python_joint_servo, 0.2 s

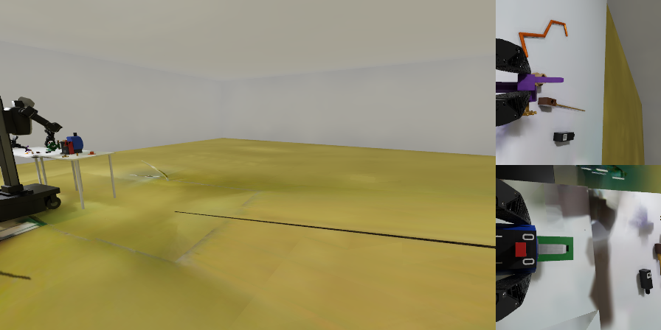R joints -49 -26 73 -116 -36 69 15, 325 82 114, 7 49 -87, 99 -10 2, 62. L joints 57 37 5 -98 41 -28 20, 234 517 78, 85 35 -40, 34 -94 -10, 22. Camera -1644 -3842 562, 90 38 -21, 39 -92 0
right.servo_j([-0.848, -0.454, 1.283, -2.021, -0.636, 1.210, 0.261])
right.gripper.move(0.062)
left.servo_j([0.990, 0.638, 0.088, -1.718, 0.709, -0.483, 0.357])
left.gripper.move(0.022)

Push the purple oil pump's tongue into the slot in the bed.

right.gripper.move(0.021)
left.servo_j([0.995, 0.638, 0.091, -1.727, 0.712, -0.483, 0.357])
left.gripper.move(0.000)
